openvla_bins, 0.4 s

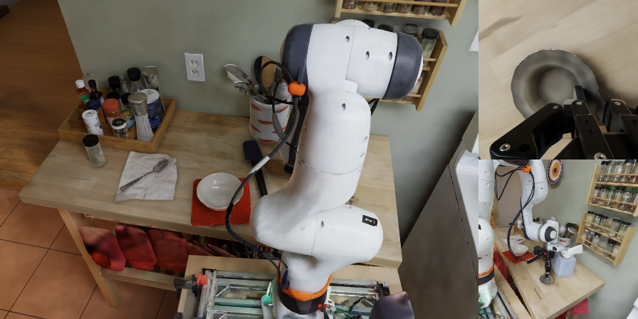R 271 116 1210, 23 81 54, -73 -22 65, 17. Camera 964, 0 -70 -71

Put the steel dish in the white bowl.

124 104 107 128 128 128 0
